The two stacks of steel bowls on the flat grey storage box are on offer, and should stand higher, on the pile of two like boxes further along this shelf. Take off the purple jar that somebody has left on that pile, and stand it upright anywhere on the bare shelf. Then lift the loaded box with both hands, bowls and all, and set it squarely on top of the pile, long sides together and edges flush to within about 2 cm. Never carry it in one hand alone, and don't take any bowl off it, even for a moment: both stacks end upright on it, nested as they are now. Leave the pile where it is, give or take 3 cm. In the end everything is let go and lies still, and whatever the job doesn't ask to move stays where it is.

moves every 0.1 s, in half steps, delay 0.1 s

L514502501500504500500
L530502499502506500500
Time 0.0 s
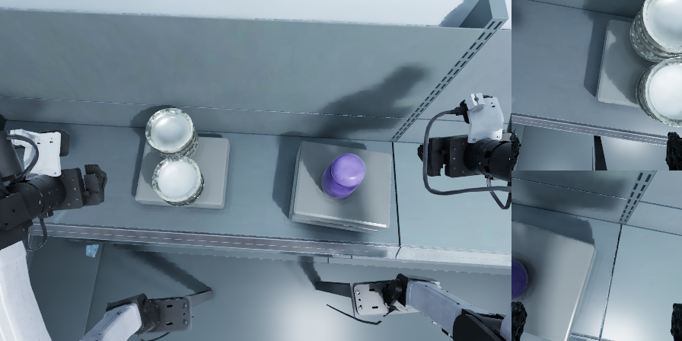C572 R586642305490585551599504512094 L414642294496589545600502506094

L566506501502514500500
L596504501506518498500
L626496500510524498500
L638492499514524499500
L646494503516522499500
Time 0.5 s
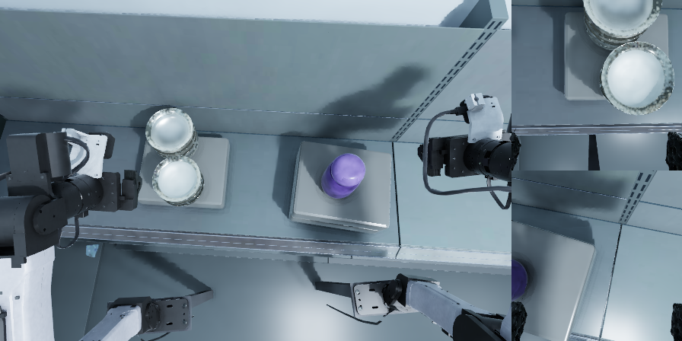C572 R586642305490585551599504512094 L435645294505590543599500487094

L644498507516520497500
L642498511516518497500
L643496517516516495500
L649502523512518497500
L653502527512518495500
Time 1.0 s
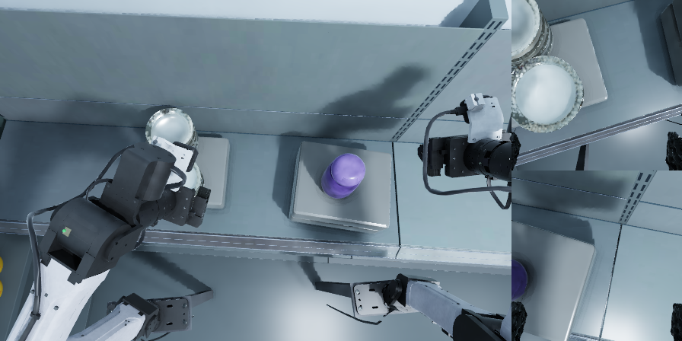C572 R586642305490585551599504512094 L468647290517588544592501461094

L655492529516520493500
L659480528521522489500
L663474526521524489500
L667478526519526489500
L669480524517526489500
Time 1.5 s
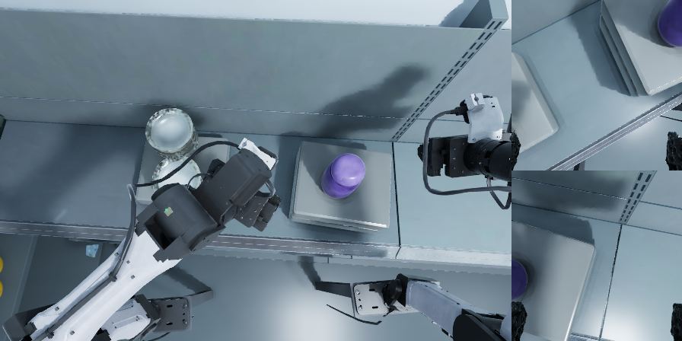C572 R586642305490585551599504512094 L501651290527587541581503442094

L667484522517528489500
L653484519516528491500
L641484515514530493500
L606484511512524493500
L578486506510518494500
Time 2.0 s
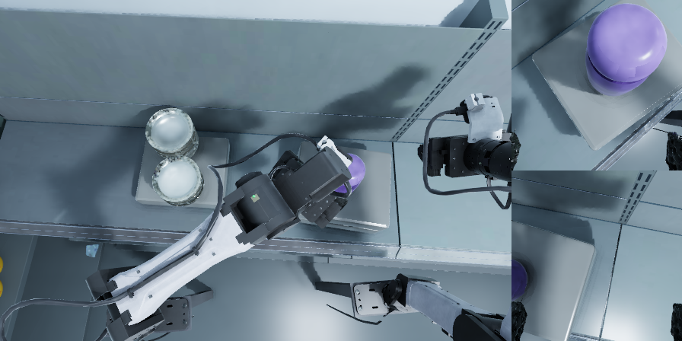C572 R586642305490585551599504512094 L531652292537584540570504428094

L542488500506512496500
L528484499504508496500
L516488499502506496500
L512492499502506498500
L510496496
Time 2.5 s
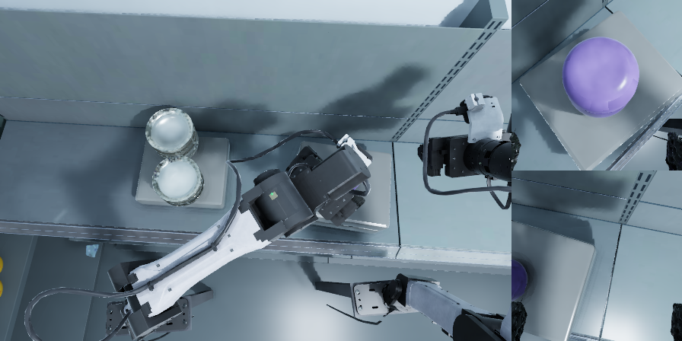C572 R586642305490585551599504512094 L538650293540582541566505425094

L510498496
L510496496
L508498498
L506498498
hold
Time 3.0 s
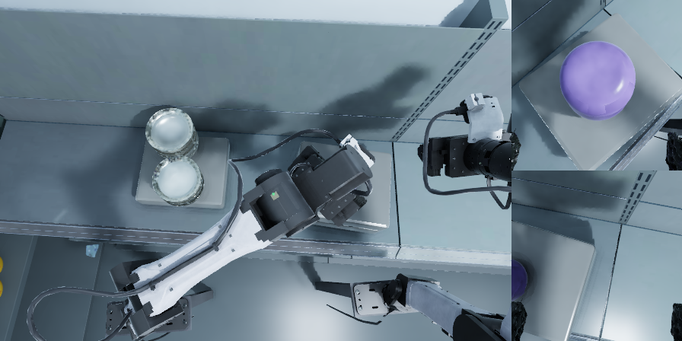C572 R586642305490585551599504512094 L538650293541581541565506424094

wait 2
L510518506
L519534515
L531556525
L540576536
L533568532
L534566534
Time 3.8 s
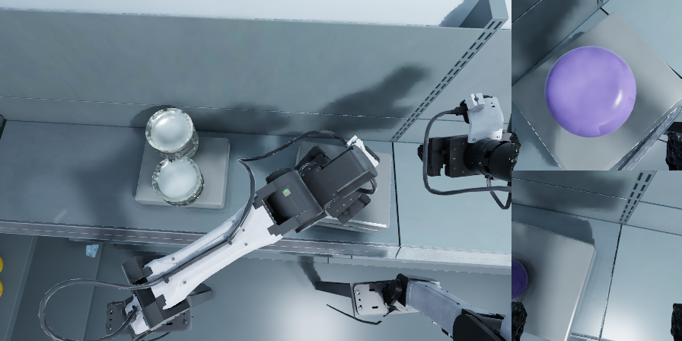C572 R586643305490585551599504512094 L543657295541582540564506424094

L534562536
L532556538
L526556535
L513540529
L503522522
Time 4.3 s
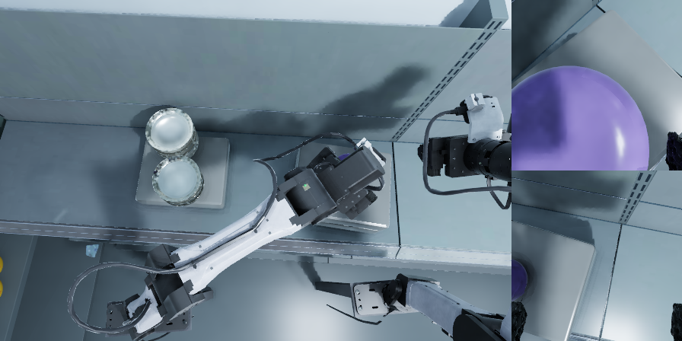C572 R586643305490585551599504512094 L550667298541582540563506423094

L499514518
L497514516
L497514516
L495514514498498500488
L494510510498498500488
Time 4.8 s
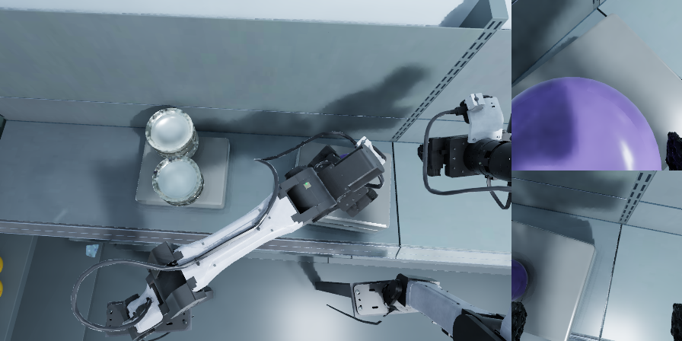C572 R586643305490585551599504512094 L550668300542581540564505423091

L496508506498498500494
L498506498
hold
hold
L500498498500500500460
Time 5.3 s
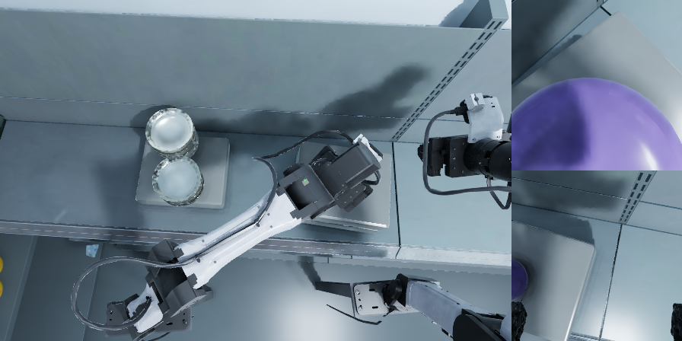C572 R586643305490585551599504512094 L550669301542582540564505424083

L500498498500500500460
L500498498500500500460
L500498498500500500460
L500500498500500500460
L500484498
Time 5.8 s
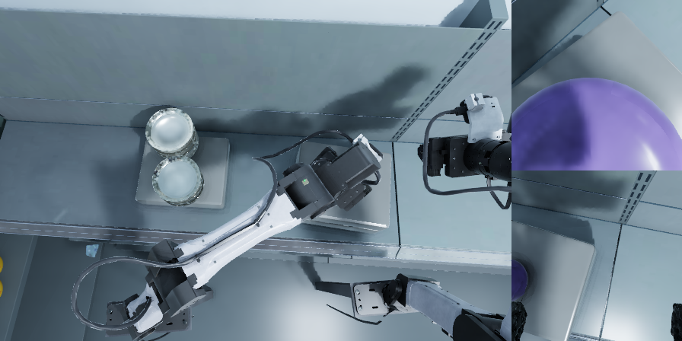C572 R586643305490585551599504512094 L550669301542581540564505424077

L500468498
L486444499
L470420499
L470422499
L480424505506498492490
L490432510508498490490
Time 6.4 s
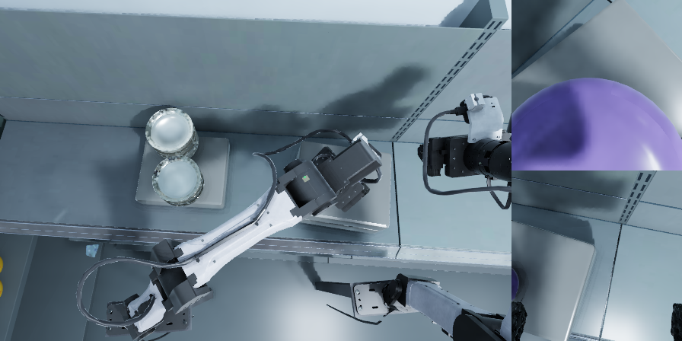C572 R586643305490585551599504512094 L547668300538585537564505423077

L496434510511500488490
L499430512513500487490
L501430514513500485490
L501434512511500486490
L500444510511498488490
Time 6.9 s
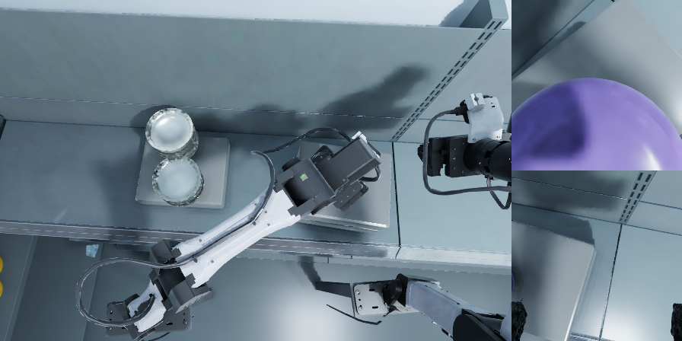C572 R586643305490585551599504512094 L546666300538585537564505423077

L500456504508500490490
L498472500504500494490
L498476498504500494490
L498478498
L498484500
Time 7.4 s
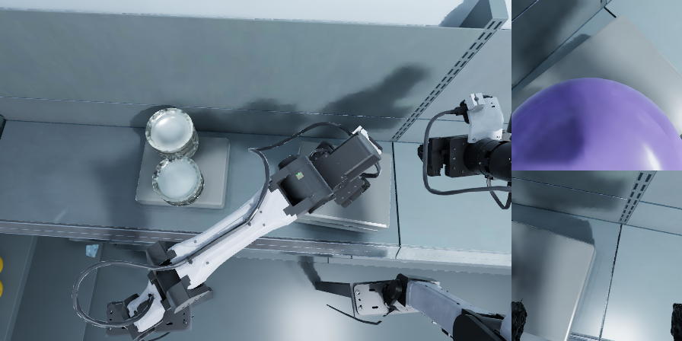C572 R586643305490585551599504512094 L546661301540583539564505423077

L502496500
L504510502
L506518502
L504518502
L506512502
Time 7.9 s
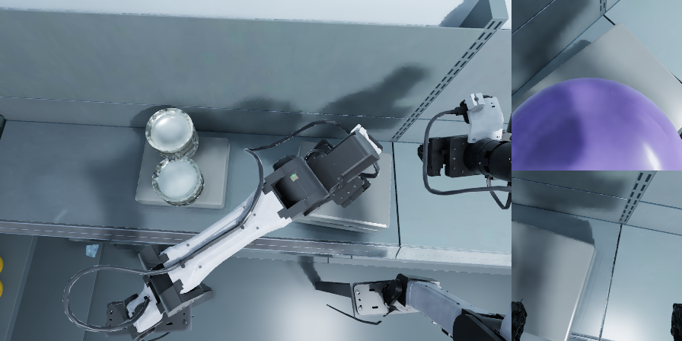C572 R586643305490585551599504512094 L546658301542581540564504423077

L504510502
L504508502
L504508502
L502508500
L502510500
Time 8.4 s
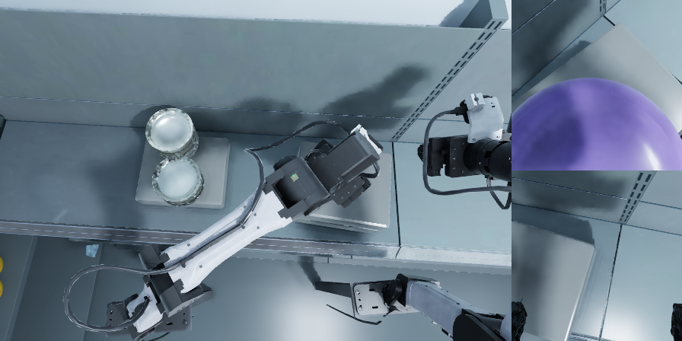C572 R586643305490585551599504512094 L546659301542581540564504423077

L488504501498496502490
L476500501498494502490
L440488503498486502490
L406466506500478500490
L367430508504468496490
L349400513508460490490
L337396514510456490490
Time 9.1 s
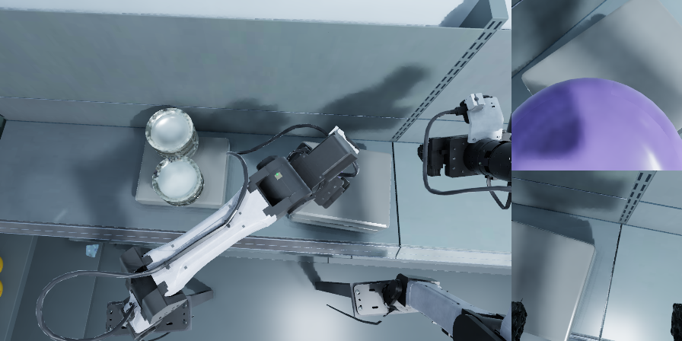C572 R586643305490585551599504512094 L533661301535585540570504428077

L333412512508454494490
L329436508502454502490
L328456504498454506490
L324472500494454510490
L316480495494452510490
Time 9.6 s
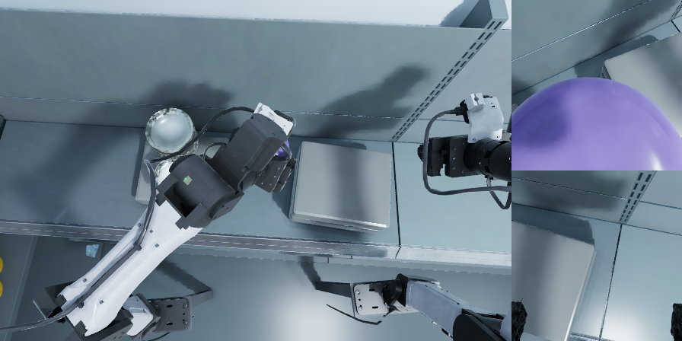C572 R586643305490585551599504512094 L503643306530579553586502448077

L312488491494452510490
L310494489496452508490
L310502489494452508490
L314506489494454508490
L318510489494458508490
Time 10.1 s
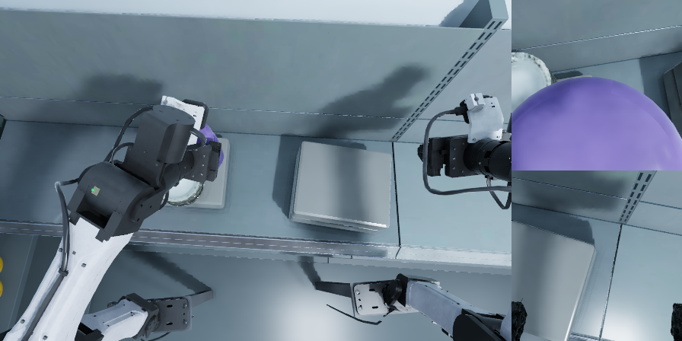C572 R586643305490585551599504512094 L467639310512579559597502478077

L326512486492462508490
L333512484492466506490
L343510484492468502490
L349514485492470500490
L354514487492472500490
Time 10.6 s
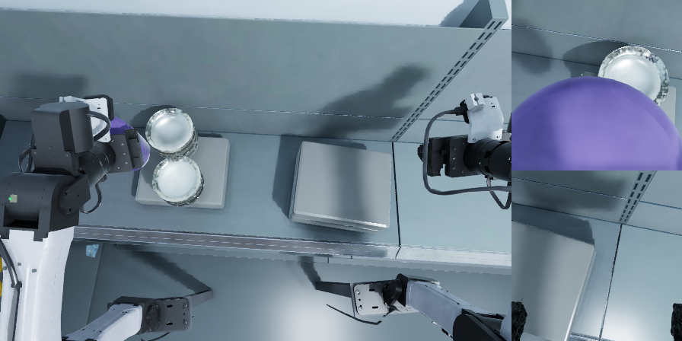C572 R586643305490585551599504512094 L427640312489580560599505512077

L366526490492476500490
L376540498494480498490
L389566509494484496490
L395586519494486496490
L401596523496488496490
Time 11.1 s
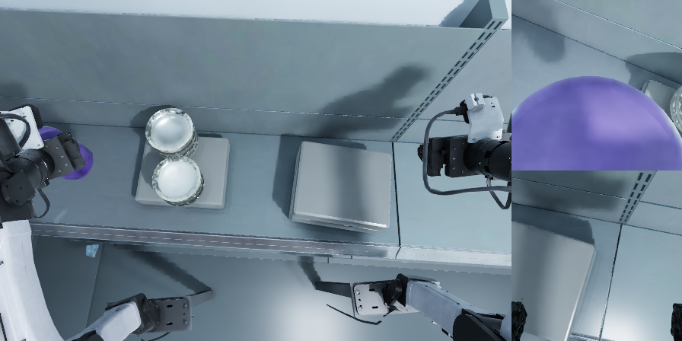C572 R586643305490585551599504512094 L397645309475581554594506535077

L403594527500488498490
L399588527504488498490
L396584529506486500490
L393584529506486500490
L393586527506486500490
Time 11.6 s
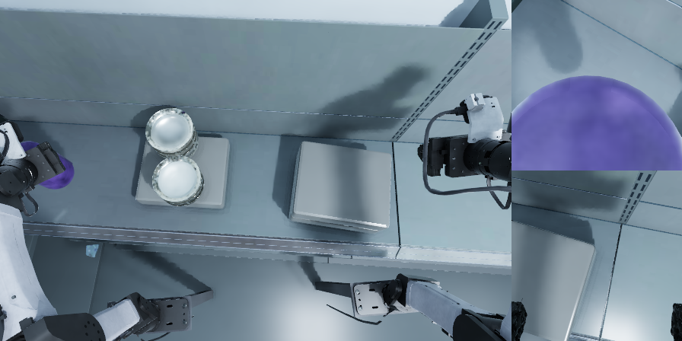C572 R586643305490585551599504512094 L375664310469583547588506548077

L393586527504486500490
L393588525504484500490
L405584523504486500490
L417582518504488500490
L441572513504492498490
